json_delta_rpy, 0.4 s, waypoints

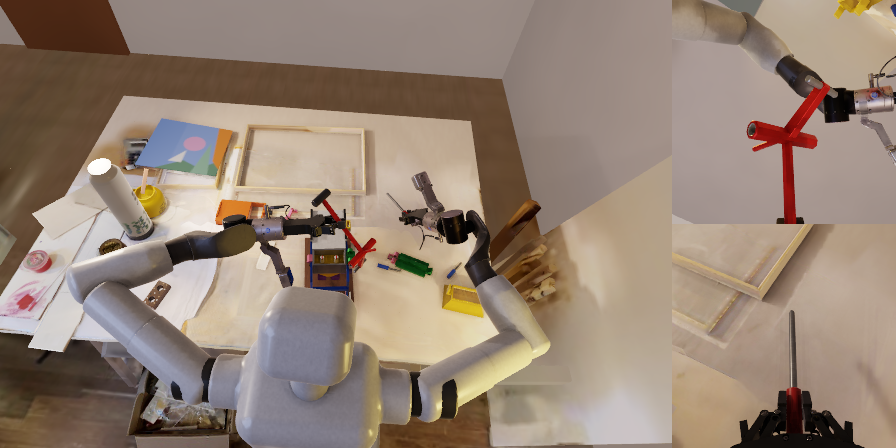R 603 -247 87, 65 36 -67, 48 -88 0, 14. L 363 -33 351, 6 -99 16, 83 -4 -56, 11. Camera -195 -36 1152, 57 1 -82, 6 -100 3

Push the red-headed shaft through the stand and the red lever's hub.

{"right": {"rotation": {"roll": 0.1, "pitch": 0.1, "yaw": 0.0}, "grip": 0.03}, "left": {"position": {"x": -82.1, "y": -28.7, "z": -64.7}, "rotation": {"roll": 17.0, "pitch": -19.1, "yaw": -16.2}, "grip": 0.00}}
